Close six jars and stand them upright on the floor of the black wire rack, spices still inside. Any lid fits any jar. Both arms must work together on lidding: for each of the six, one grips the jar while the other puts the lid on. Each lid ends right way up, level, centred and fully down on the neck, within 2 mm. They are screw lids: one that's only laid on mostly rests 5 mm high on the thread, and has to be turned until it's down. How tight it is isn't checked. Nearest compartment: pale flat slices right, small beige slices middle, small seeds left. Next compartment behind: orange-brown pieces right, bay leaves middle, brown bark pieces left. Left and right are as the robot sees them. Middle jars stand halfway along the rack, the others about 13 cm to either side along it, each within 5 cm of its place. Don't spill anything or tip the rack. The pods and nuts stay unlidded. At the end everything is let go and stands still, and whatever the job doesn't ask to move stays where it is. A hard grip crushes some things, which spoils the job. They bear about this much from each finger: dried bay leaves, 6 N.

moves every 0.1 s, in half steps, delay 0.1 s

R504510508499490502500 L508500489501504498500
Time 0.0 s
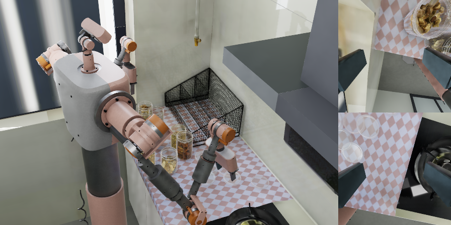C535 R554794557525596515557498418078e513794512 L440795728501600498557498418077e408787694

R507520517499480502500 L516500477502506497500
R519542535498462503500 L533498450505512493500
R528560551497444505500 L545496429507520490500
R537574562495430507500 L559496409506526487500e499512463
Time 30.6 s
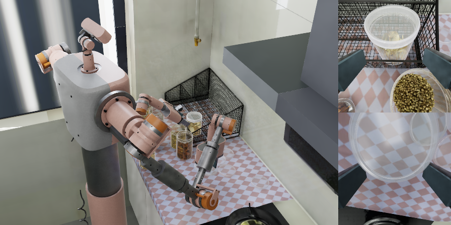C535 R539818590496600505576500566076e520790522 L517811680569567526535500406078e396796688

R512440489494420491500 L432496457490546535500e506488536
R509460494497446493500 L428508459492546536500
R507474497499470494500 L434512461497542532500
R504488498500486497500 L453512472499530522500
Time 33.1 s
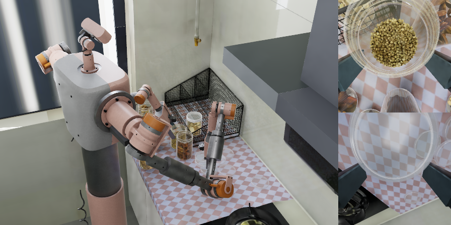C535 R541807588501600501530499595076e533781523 L503824668547588496492500400077e397793694

L500500500500500500504
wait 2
L499484502
L497470500500498500500
L489432505500490500500
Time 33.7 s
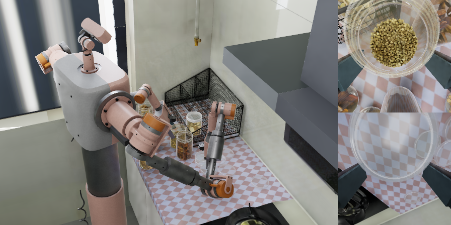C535 R541807588501600501530499595076e533781523 L502823668546589496492500400077e399793694

L481402509500484500500
L480384511500482497500
L476380510500480497500
L472394490500488497500
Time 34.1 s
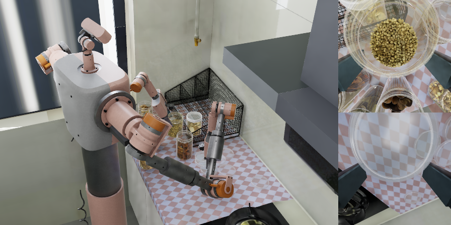C535 R541807588501600501530499595076e533781523 L497803670545589502505500400077e406790692

L471412472
L466446437500514497500e531482497
L464472409500528497500e517490497
L460496394500538500500
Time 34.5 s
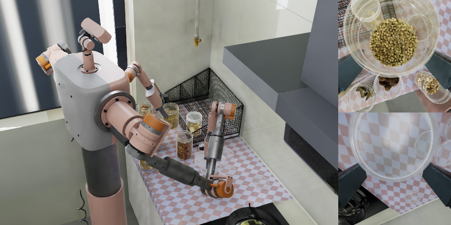C535 R541807588501600501530499595076e533781523 L491788661547588501502500400077e414786689

L463506389500542500500
L482528397500536500500
L498546408500530500500
L524568424500522500500
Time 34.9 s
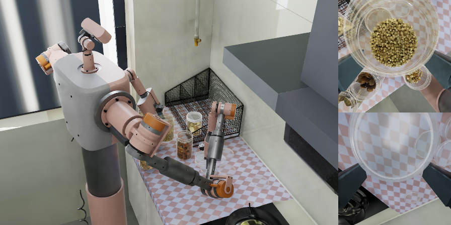C535 R541807588501600501530499595076e533781523 L486791640546588488475500403077e413788685

L544586438500518500500
L557590440502512501500e485516458
L565586435500508500500e495512441
L568576431
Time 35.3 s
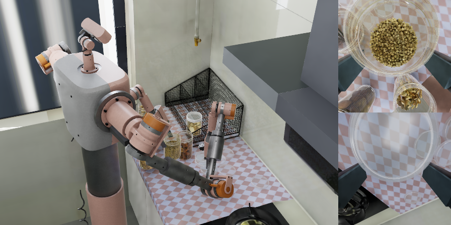C535 R541807588501600501530499595076e533781523 L495809626544588483462501407077e411790680

L568566431
L549552451
L528542471e511494481
L512528486
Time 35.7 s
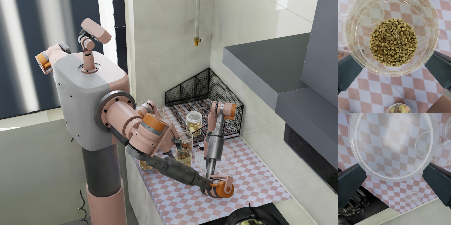C535 R541807588501600501530499595076e533781523 L507822614543588482461500408077e413789671

L504518498
L500508500
hold
hold
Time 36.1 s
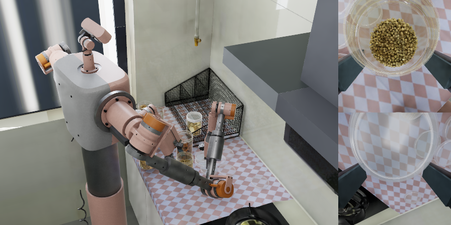C535 R541807588501600501530499595076e533781523 L508824613544588482461500408077e414789671

hold
R487504515500488500500 L500500500502502501514
R474506530500478500500
R449512559500454500500 L496500502498500496500
R428516582500434500500 L488500504496500492500
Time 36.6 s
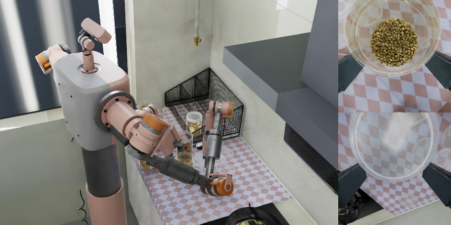C535 R538808593501600500516499599076e533780527 L508824613544588482461500408078e412790671

R424520584500436500500 L488506504488500475500e413546498
R428522579500442500500 L492510501483500459500e368560500
R448518554498460499500 L490516503479498456500
R466512535498476499500 L493516503479498456500
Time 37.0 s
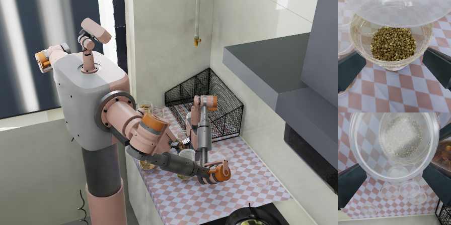C535 R523812609501600501472499596076e531779538 L508824613563573473461500408078e395798671

R484506516500488500500 L502516501489500470500e408522475
R495502504 L504514498495500487500e449512454
L511504495495498497500
L512502496
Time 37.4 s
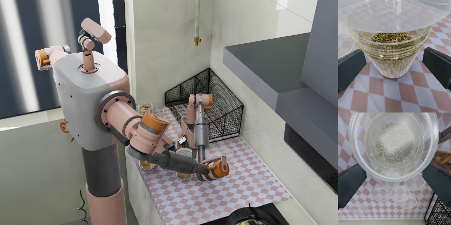C535 R520813612501600501465500594076e530778541 L508827612575557468461500408078e378803669

L510498497e501500481
L503500500e495500482
L500500500497498500494
L500500500500500500494
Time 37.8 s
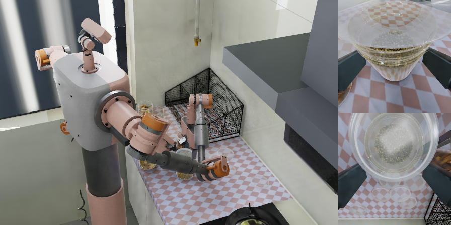C535 R520813612501600501465500594076e530778541 L510826612576557468461500408078e379803666

L500502500500500500489
L501502498500500500494
L500500500500500500494
L500498500500500500494
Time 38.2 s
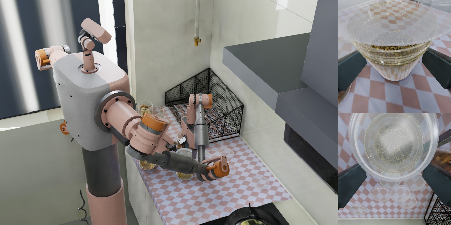C535 R520813612501600501465499594076e530778541 L510826612576557468461500408077e379803666

L500500500500500500504
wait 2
R503510500
R506520499
R504516498
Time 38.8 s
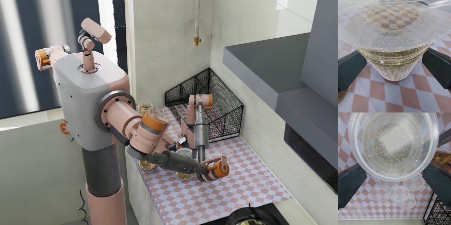C535 R520814613501600501464499593076e530778541 L510826612576557468461500408077e379803666

R502512497
R501516498
R500514500
R498510499
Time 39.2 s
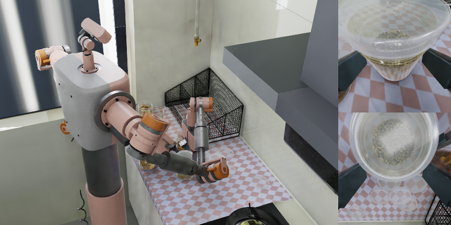C535 R521817613501600502464499593076e530779540 L510826612576557468461500408077e379803666

R498506499
R500504497
R500504497
R498504499
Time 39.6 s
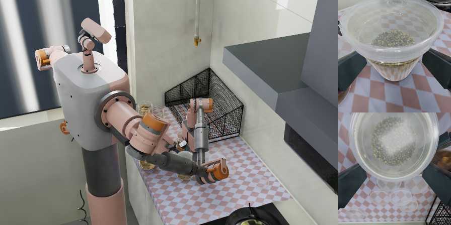C535 R521818613501600502465499594076e529780539 L510826612576557468461500408077e379803666

R500504497500516500500
R499504494500532500500
R499504492500534500500
R499502492500534500500
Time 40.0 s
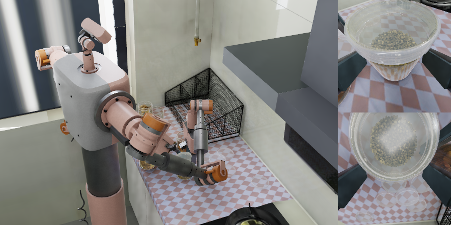C535 R521819611501600501480499598075e528781538 L510826612576557468461500408077e379803666

R500502493499536502500
R499502492499536502500
R497502490500536500500
R499502492500536500500
